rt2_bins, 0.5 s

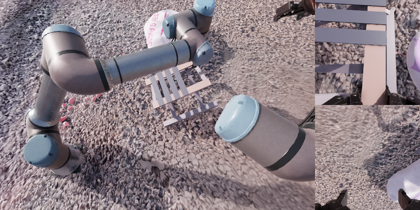R 374 -533 425, 49 2 -87, 1 100 3, 88. L 381 -201 194, 0 -3 -100, 97 24 -1, 37. Camera -188 24 894, 45 -3 -89, -10 -100 -2

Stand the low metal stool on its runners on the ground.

0 128 128 128 128 128 128 0 131 117 114 128 128 128 255
